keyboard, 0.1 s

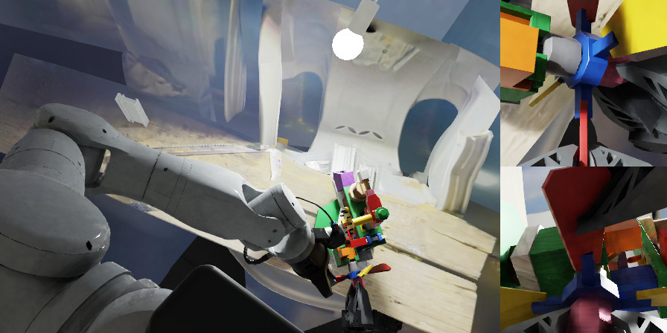R 217 877 54, 3 3 100, 18 -98 2, 22. L 159 867 67, 51 80 -31, 26 -49 -83, 3. Camera 972, 0 94 33, 100 0 0

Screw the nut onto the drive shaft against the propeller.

R> k2 j8 x22 L> x3
